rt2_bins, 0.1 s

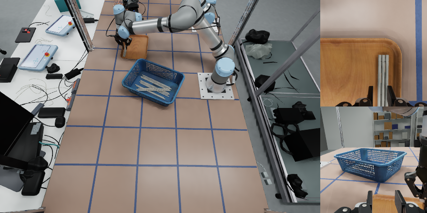R 616 -83 158, -21 97 -14, 98 21 -5, 35. L 717 40 58, 0 7 -100, 100 -5 -1, 23. Camera 459 1128 1024, -3 -48 -87, -100 0 4

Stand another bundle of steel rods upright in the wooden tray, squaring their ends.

0 128 128 128 128 128 128 150 119 146 138 127 129 106 159
